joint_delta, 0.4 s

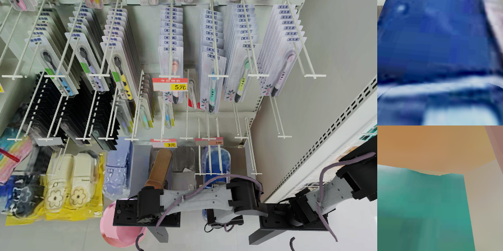R joints -65 91 95 -59 -48 -48, 272 -511 813, 85 -3 -53, -1 -100 3, 94. L joints -85 176 59 38 -48 -75, 149 -17 208, 76 -6 -65, -9 -100 -1, 79. Camera -175 89 1372, 50 2 -87, 3 -100 -1

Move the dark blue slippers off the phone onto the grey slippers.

L494509480525491493461
